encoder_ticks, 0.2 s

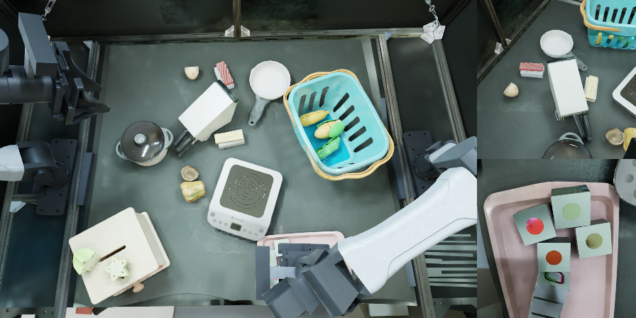R joints 30 124 104 -69 0 36, -234 -163 86, 0 1 -100, 100 -4 0, 53. L joints 29 43 57 -50 0 0, 96 272 252, 35 -72 -60, -90 -43 0, 47. Camera -184 0 768, 28 1 -96, -2 -100 -1
2390,3463,3228,1264,2051,2457,53,2374,2541,2693,1475,2050,2050,47

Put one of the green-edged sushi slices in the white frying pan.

2381,3482,3243,1269,2051,2447,53,2374,2541,2693,1475,2050,2050,47
